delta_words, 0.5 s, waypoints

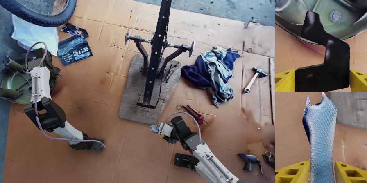R 157 957 7, -43 89 13, 35 3 94, 29. L -497 888 301, -37 93 1, 22 8 97, 62. Camera 1021, 0 97 25, 100 0 0

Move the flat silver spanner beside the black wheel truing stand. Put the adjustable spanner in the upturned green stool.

R left 107 down 17 near 53 tipaway 3 ccw 5 tipleft 4 close 29 L left 83 down 60 away 40 tipaway 5 ccw 15 tipleft 5 close 41
